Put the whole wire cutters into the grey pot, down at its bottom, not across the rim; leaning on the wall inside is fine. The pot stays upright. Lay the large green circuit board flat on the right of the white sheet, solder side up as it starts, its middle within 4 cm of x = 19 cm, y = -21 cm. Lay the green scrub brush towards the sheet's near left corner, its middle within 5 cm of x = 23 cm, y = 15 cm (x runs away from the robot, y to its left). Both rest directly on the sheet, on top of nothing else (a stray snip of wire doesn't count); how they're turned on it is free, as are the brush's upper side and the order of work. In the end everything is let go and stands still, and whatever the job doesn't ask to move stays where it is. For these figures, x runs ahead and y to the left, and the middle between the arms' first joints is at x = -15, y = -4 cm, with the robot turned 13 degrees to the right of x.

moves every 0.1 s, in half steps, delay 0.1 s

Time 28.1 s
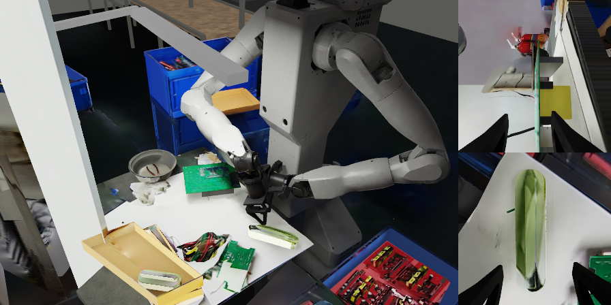C534 R527716468532594487463499407063e468670575 L515724541410502544501600499039e661679497

hold
hold
hold
hold
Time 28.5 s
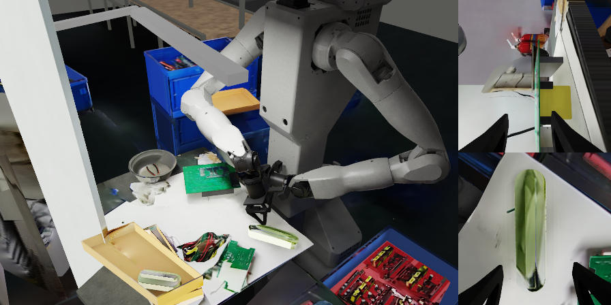C534 R527716468532594487463499407063e468670575 L515724541410502544501600499039e661679497

done
